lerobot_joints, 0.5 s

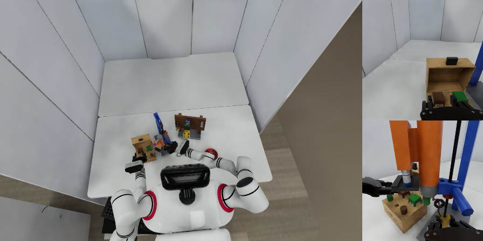R joints 35 114 -145 -58 -152 6 194, 413 92 87, 52 74 -44, 82 -58 -1, 22. L joints 30 -120 125 97 67 -22 -82, 362 271 104, 88 14 -46, 16 -99 1, 43. Camera -112 20 1326, 49 -3 -87, -10 -100 -2
{"right_j1.pos": 35.2, "right_j2.pos": 113.6, "right_j3.pos": -145.1, "right_j4.pos": -57.5, "right_j5.pos": -152.1, "right_j6.pos": 5.9, "right_j7.pos": 193.8, "right_grip.pos": 34, "left_j1.pos": 30.2, "left_j2.pos": -119.7, "left_j3.pos": 124.9, "left_j4.pos": 96.9, "left_j5.pos": 67.0, "left_j6.pos": -22.4, "left_j7.pos": -82.1, "left_grip.pos": 67}

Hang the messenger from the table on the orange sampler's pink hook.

{"right_j1.pos": 35.2, "right_j2.pos": 113.6, "right_j3.pos": -145.2, "right_j4.pos": -57.5, "right_j5.pos": -152.1, "right_j6.pos": 6.0, "right_j7.pos": 193.8, "right_grip.pos": 17, "left_j1.pos": 20.3, "left_j2.pos": -116.5, "left_j3.pos": 128.6, "left_j4.pos": 96.3, "left_j5.pos": 53.3, "left_j6.pos": -35.1, "left_j7.pos": -77.0, "left_grip.pos": 66}
